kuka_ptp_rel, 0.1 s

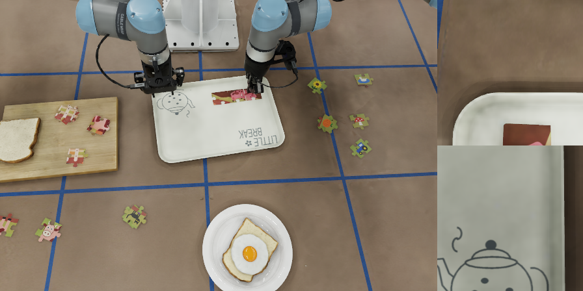R joints 20 -61 104 -90 104 70, 313 -127 42, 0 -1 -100, 10 -99 1, 54. L joints -20 -116 -104 -93 -104 -174, 304 150 26, 0 1 -100, 99 11 0, 0. Camera 852 -40 828, -41 8 -91, 8 100 5

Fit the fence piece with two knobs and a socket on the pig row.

R: PTP_REL {A1 0.06, A2 0.05, A3 0.29, A4 -0.35, A5 0.04, A6 -0.04}
R: GRIP(54.6)
L: PTP_REL {A1 -0.02, A2 0.24, A3 -0.06, A4 -0.17, A5 -0.02, A6 0.02}
L: GRIP(0.0)
